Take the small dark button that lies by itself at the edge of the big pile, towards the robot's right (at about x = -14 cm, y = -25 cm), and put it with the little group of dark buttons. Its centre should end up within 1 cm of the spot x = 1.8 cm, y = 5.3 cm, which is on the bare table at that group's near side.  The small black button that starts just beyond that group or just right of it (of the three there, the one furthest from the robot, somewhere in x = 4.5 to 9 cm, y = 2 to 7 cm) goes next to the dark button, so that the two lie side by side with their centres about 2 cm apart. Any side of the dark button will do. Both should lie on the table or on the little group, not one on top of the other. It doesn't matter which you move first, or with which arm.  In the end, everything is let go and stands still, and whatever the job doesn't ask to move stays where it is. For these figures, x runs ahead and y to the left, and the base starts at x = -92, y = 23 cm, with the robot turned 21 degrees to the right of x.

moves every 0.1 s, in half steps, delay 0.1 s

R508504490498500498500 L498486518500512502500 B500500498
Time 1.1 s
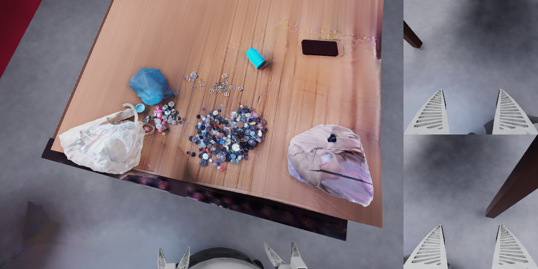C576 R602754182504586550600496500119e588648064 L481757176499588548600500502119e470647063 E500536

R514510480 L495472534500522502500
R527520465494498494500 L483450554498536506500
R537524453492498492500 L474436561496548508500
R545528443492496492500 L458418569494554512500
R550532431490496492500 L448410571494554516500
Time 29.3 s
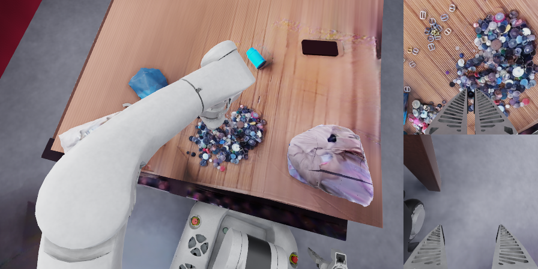C576 R665771166532594516594471483119e599642099 L507680303501600503565502424014e472554245 E500536

L398514511505476496500
L426528507504486499500
L451536507
L478526504e501500502
L491510503e505494502
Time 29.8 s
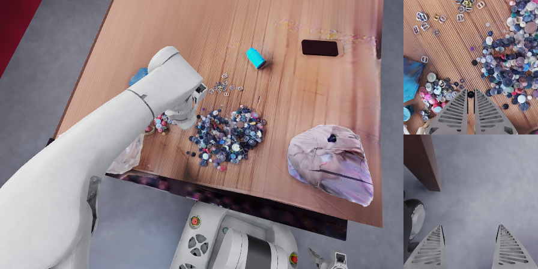C576 R664771166532594516594471483119e599642099 L490686303501600503573502432014e462555241 E500536

L507492514
L507494513
L505500507
L503500508
L502500506
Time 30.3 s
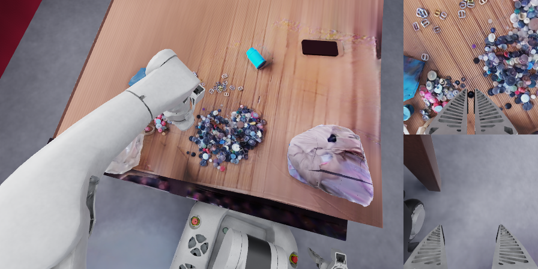C576 R664771166532594516594471483119e599642099 L490685304501600505573502432014e463554241 E500536

hold
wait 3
L501512502
L503522503
L503530503
L503530501
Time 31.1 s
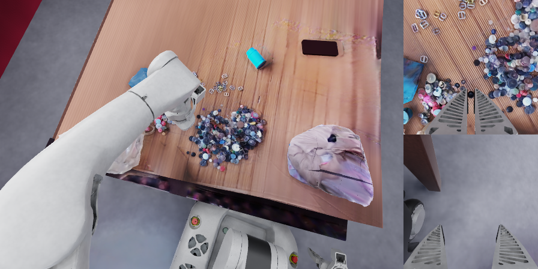C576 R664771166532594516594471483119e599642099 L491688305502600505573502432014e464555242 E500536

L504526499
L504522499e521500512
L504516499e520496510
L506502511
L505500507
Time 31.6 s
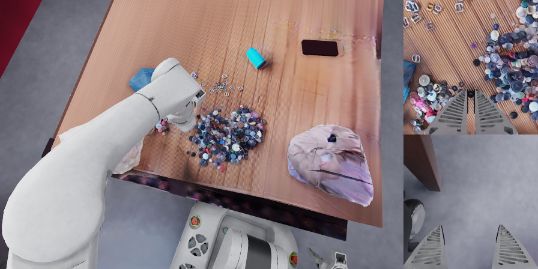C576 R664771166532594516594471483119e599642099 L492693306502600505573502432014e467556243 E500536

hold
hold
L499502496
L499502496
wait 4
L500502500498500501507
L500500500498500501507
L500500500501500502505
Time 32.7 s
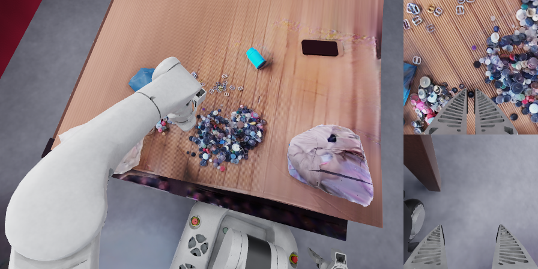C576 R664771166532594516594471483119e599642099 L492693306502600505573502432018e467556244 E500536

hold
hold
hold
L500484500501494497500
L499468503504490494500
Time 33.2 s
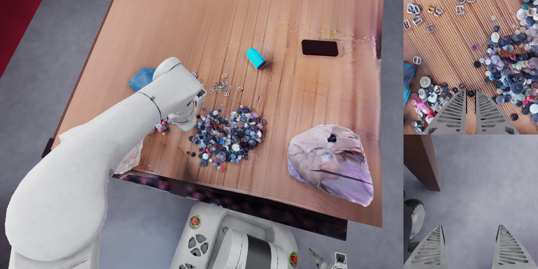C576 R664771166532594516594471483119e599642099 L492692305502600505574502433019e465556242 E500536

L487466522513478489500
L476470540520468484500
L472484542519470487500
L479494537516476490500
L491498522509488495500
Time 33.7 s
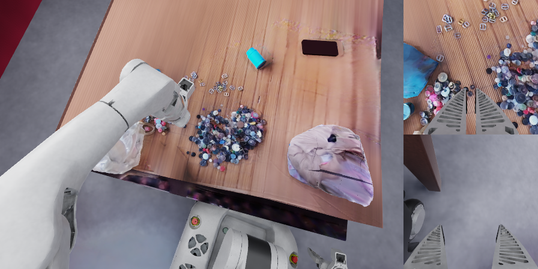C576 R664771166532594516594471483119e599642099 L488686312509598519587502450019e456555236 E500536

L496502508
hold
L501500504
L501500504
L501500504
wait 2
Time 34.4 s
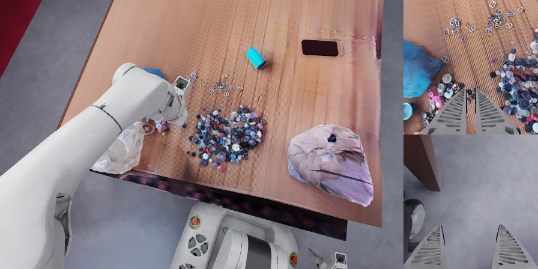C576 R664771166532594516594471483119e599642099 L488687313509598520588501452019e454556235 E500536

hold
hold
L501508502500500500482
L501518502500500500482
L500520500498500501495
L497518499
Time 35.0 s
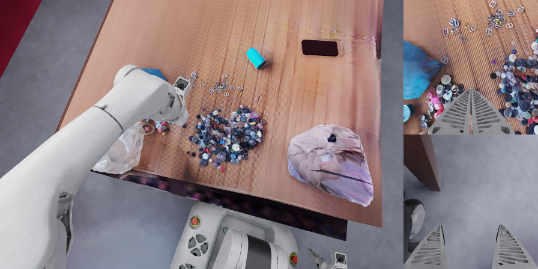C576 R664771166532594516594471483119e599642099 L488689314510598520588501452000e454557236 E500536

L497514499
L496510499
L496508501
L496508501
L497508499
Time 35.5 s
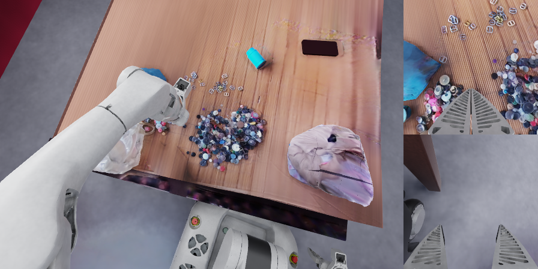C576 R664771166532594516594471483119e599642099 L488691314510598520588501452000e455558237 E500536

L497506499
L497506499
L497506499
L496506499
L496506499
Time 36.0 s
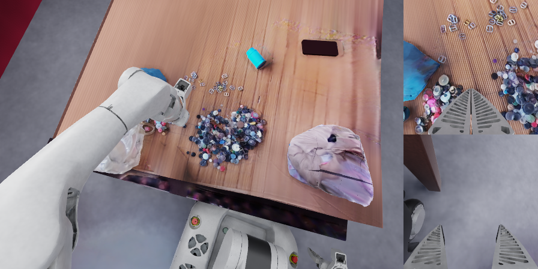C576 R664771166532594516594471483119e599642099 L488691314510598520588501452000e456558237 E500536

L496506499
L497504499
L497504499
L497502499
L497502499
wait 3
L499502503
L499502504
L502500506
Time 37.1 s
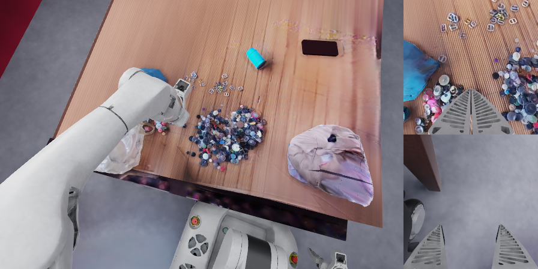C576 R664771166532594516594471483119e599642099 L488692314509598520588501452000e456558237 E500536

L504500505
L505502507
L505502509
L507500513
L509500514
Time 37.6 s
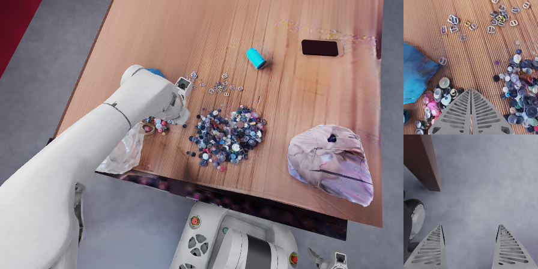C576 R664771166532594516594471483119e599642099 L489692316509598519588501452000e458558239 E500536

L510500516
L512500515
L510498516
L509498514
L509500514
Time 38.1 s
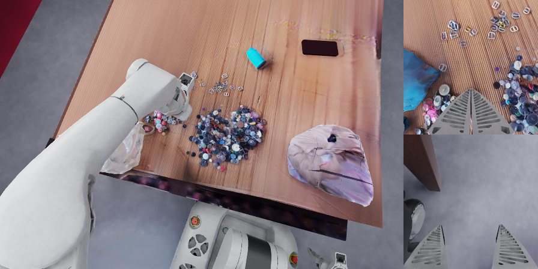C576 R664771166532594516594471483119e599642099 L491692320509598520588501452000e462558241 E500536

L509500514
L509500514
L508500512
L503480501492500503500
L495458491484500508500
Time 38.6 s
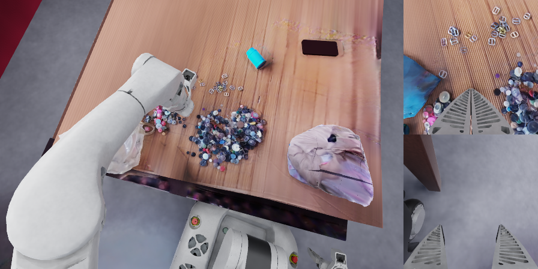C576 R664771166532594516594471483119e599642099 L492691322509598518588501452000e468558244 E500536

L485456482479500512500
L479466476477500513500
L488482483486500509500
L501490497
L504498499
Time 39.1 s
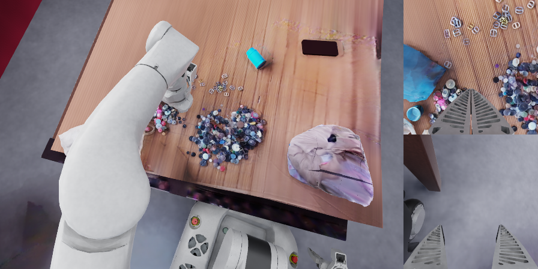C576 R664771166532594516594471483119e599642099 L488684318501600505587502452000e479556248 E500536

L504498499
L504498499
L503498497
hold
hold
hold
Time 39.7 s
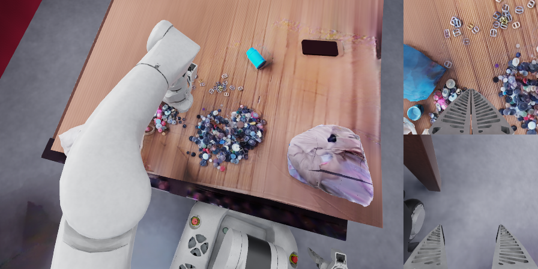C576 R664771166532594516594471483119e599642099 L488684318501600504588501452000e475556246 E500536

hold
L497506486512500492500
L494512472522500486500
L487524475522498486500
L490532484519498489500
L498526494511498494500
L499522496
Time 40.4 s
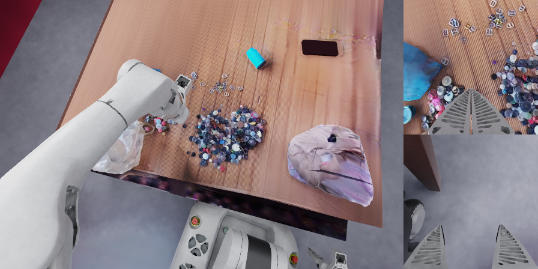C576 R665771166532594516594471483119e599642099 L488689314509598520588501452000e456557237 E500536

L500516500
L500512500
L500510500
L501510502
L501510502
